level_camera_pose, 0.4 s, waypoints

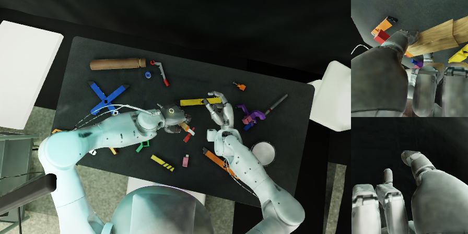R 130 1135 127, -79 -9 61, -45 -59 -67, 30, tips -49 -77 198, -47 -115 199, -27 -79 96, -7 -82 91, 12 -87 82. L 29 1192 12, 26 92 -28, 59 8 80, 17, tips -46 82 192, -49 111 194, -26 78 96, -7 82 92, 11 86 82. Camera 1287, 0 100 4, 100 0 0
R532784282421491561455441433030t500500500i500500500m500500500r500500500l500500500 L507798253526592472559508580017t500500500i500500500m500500500r500500500l500500500

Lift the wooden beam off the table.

L518779259545576453553520582000
